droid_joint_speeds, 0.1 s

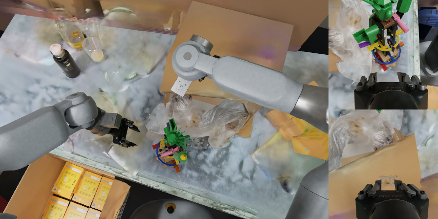R joints 50 70 -82 88 2 -7 -75, 586 -81 342, 39 -12 -91, 52 84 12, 31. L joints -58 -37 115 -109 -53 10 47, 387 130 210, -6 -48 -88, -97 22 -5, 50. Camera 151 36 1158, 34 -1 -94, -4 -100 0

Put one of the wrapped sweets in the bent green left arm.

[0.12, -0.11, -0.04, -0.14, 0.72, 0.06, 0.05, 1.00, 0.00, 0.00, 0.00, 0.00, 0.00, 0.00, 0.00, 0.51]
